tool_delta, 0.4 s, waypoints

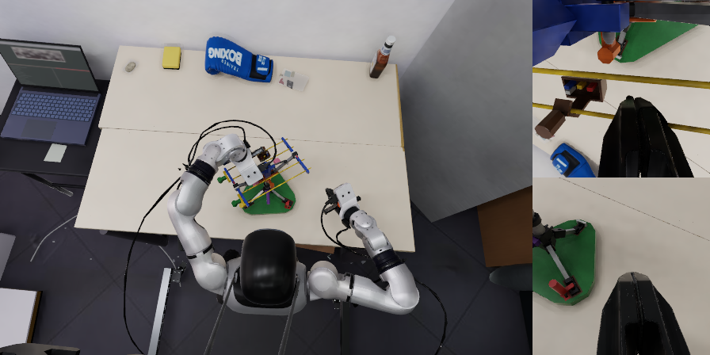R 206 907 276, -44 50 75, 86 0 51, 0. L -40 870 357, 23 96 14, -84 27 -47, 0. Camera 1079, 1 94 33, 100 -1 0

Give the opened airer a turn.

R499500500500500500500 L496499480499500497500
